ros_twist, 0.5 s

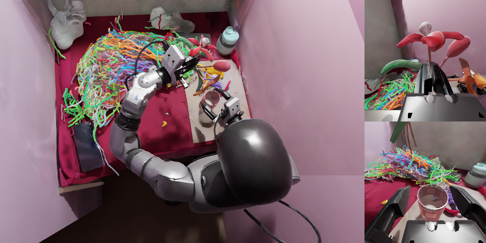R 271 -53 127, 84 51 -17, 52 -86 0, 79. L 336 27 291, 43 -90 -5, -90 -43 6, 3. Camera 29 187 852, 22 -16 -96, -14 -98 13

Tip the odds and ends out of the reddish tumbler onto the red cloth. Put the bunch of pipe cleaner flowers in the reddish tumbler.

right_twist: {linear: {x: -0.032, y: -0.040, z: 0.018}, angular: {x: 0.03, y: -0.04, z: -0.21}}
right_gripper: {position: 0.080}
left_twist: {linear: {x: -0.014, y: -0.019, z: 0.002}, angular: {x: -0.22, y: 0.21, z: -0.01}}
left_gripper: {position: 0.000}
